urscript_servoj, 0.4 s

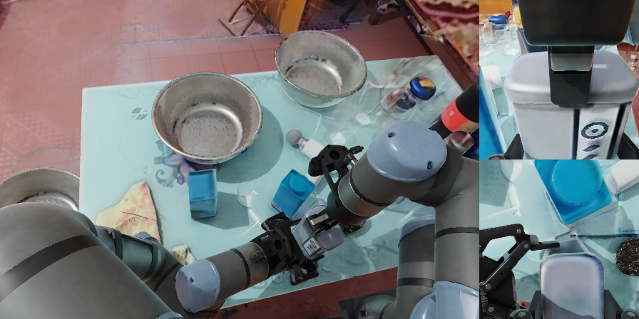R joints -30 -50 -141 -79 90 48, 221 -268 146, 0 0 -100, 20 -98 0, 61. L joints -141 -132 -126 50 67 11, 217 -257 74, 22 -88 -42, -97 -24 0, 87. Camera 78 4 751, 47 -18 -86, -20 -97 9
servoj([-0.5195, -0.8793, -2.4555, -1.3799, 1.5754, 0.8443]) # right
rq_move(78) # right
servoj([-2.4556, -2.3005, -2.1916, 0.8777, 1.1747, 0.1920]) # left
rq_move(1) # left

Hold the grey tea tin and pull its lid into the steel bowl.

servoj([-0.5192, -0.8807, -2.4564, -1.3785, 1.5742, 0.8451]) # right
rq_move(195) # right
servoj([-2.4512, -2.3023, -2.1901, 0.8750, 1.1627, 0.1988]) # left
rq_move(116) # left
